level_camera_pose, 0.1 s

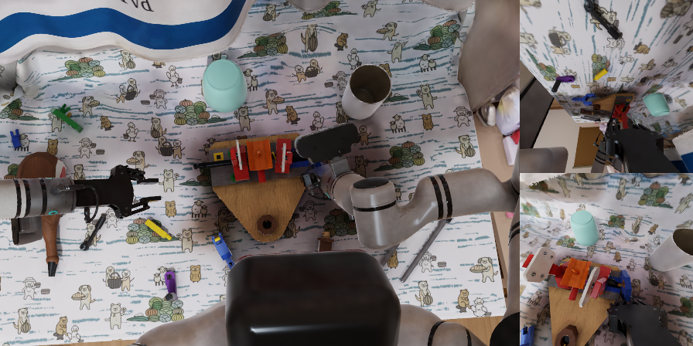R 115 916 196, -11 92 36, 95 -1 32, 12. L -192 815 136, 78 60 16, -17 -5 99, 26. Camera 964, 0 98 20, 100 0 0
R529729299489592536595499532012 L452704284578560516483495599026

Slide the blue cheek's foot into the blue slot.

R528729299490592537596499528000
